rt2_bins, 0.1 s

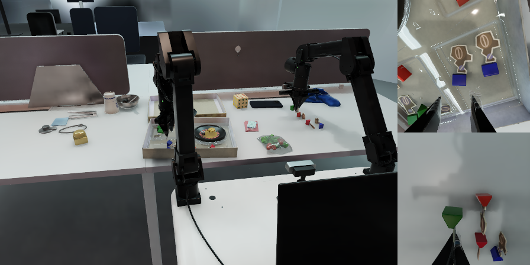R 425 -222 60, -2 0 -100, 0 -100 0, 2. L 289 338 69, -2 -1 -100, -87 50 1, 34. Camera -619 366 559, 87 -13 -48, -15 -99 0

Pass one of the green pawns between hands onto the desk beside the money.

0 128 128 121 128 128 127 255 128 128 121 128 128 128 155
